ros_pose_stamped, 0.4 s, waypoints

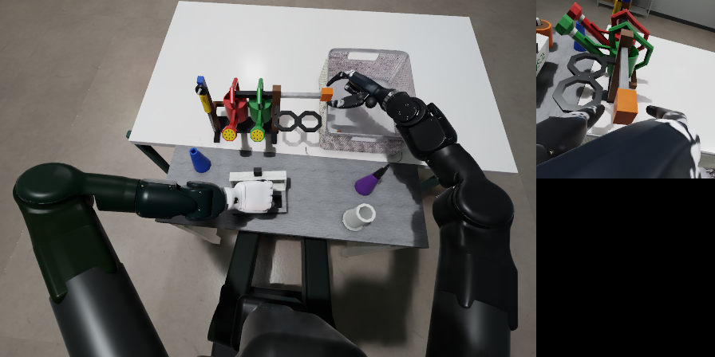R 648 -46 193, 3 87 -49, 97 9 22, 47, tips -15 74 175, -17 140 183, -23 96 122, -42 99 120, -60 102 115. L 351 115 72, 31 5 -95, 11 -99 -1, 41, tips -4 93 170, -6 150 180, 4 105 117, 24 109 118, 42 111 116. Camera 171 60 717, 36 6 -93, 13 -99 -1
right_pose: {position: {x: 0.6480, y: -0.0462, z: 0.1931}, orientation: {x: -0.537, y: -0.674, z: -0.407, w: 0.303}}
right_gripper: {position: 0.0466}
right_thumb: {thumb_x: -0.0150, thumb_y: 0.0739, thumb_z: 0.1748}
right_index: {index_x: -0.0167, index_y: 0.1398, index_z: 0.1832}
right_middle: {middle_x: -0.0232, middle_y: 0.0959, middle_z: 0.1219}
right_ring: {ring_x: -0.0424, ring_y: 0.0993, ring_z: 0.1197}
right_little: {little_x: -0.0604, little_y: 0.1017, little_z: 0.1150}
left_pose: {position: {x: 0.3507, y: 0.1154, z: 0.0722}, orientation: {x: -0.986, y: -0.056, z: -0.159, w: 0.014}}
left_gripper: {position: 0.0406}
left_thumb: {thumb_x: -0.0042, thumb_y: 0.0925, thumb_z: 0.1697}
left_index: {index_x: -0.0062, index_y: 0.1504, index_z: 0.1798}
left_middle: {middle_x: 0.0044, middle_y: 0.1046, middle_z: 0.1165}
left_ring: {ring_x: 0.0240, ring_y: 0.1090, ring_z: 0.1176}
left_little: {little_x: 0.0420, little_y: 0.1112, little_z: 0.1161}

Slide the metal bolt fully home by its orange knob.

right_pose: {position: {x: 0.6500, y: -0.0467, z: 0.1840}, orientation: {x: -0.548, y: -0.668, z: -0.402, w: 0.301}}
right_gripper: {position: 0.0000}
right_thumb: {thumb_x: -0.0150, thumb_y: 0.0826, thumb_z: 0.1729}
right_index: {index_x: -0.0168, index_y: 0.1297, index_z: 0.1812}
left_pose: {position: {x: 0.3507, y: 0.1154, z: 0.0723}, orientation: {x: -0.986, y: -0.059, z: -0.158, w: 0.012}}
left_gripper: {position: 0.0377}
left_thumb: {thumb_x: -0.0042, thumb_y: 0.0922, thumb_z: 0.1697}
left_index: {index_x: -0.0062, index_y: 0.1508, index_z: 0.1799}
